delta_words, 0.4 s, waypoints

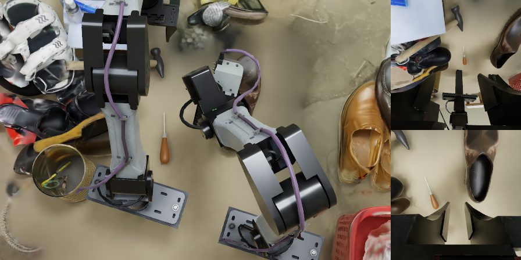R 39 1080 312, 4 89 46, 97 7 -22, 30. L -107 990 481, 0 100 -1, 99 0 -10, 87. Camera 1239, 0 97 25, 100 0 0

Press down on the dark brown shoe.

done
